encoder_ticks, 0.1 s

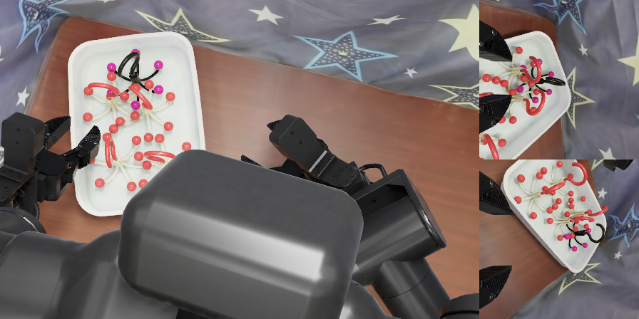R joints 9 -29 38 -138 11 60 31, 286 15 196, 33 62 -71, 90 -44 4, 64. L joints 63 19 21 -142 24 29 -4, 241 321 202, 74 -9 -67, -12 -99 0, 42. Camera 38 -6 1179, 21 5 -98, 23 -97 0
2152,1723,2475,475,2175,2731,2398,64,2767,2266,2287,428,2325,2376,2007,42

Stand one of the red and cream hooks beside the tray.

2023,1776,2619,532,2205,2785,2437,51,2769,2271,2287,429,2331,2373,2012,42
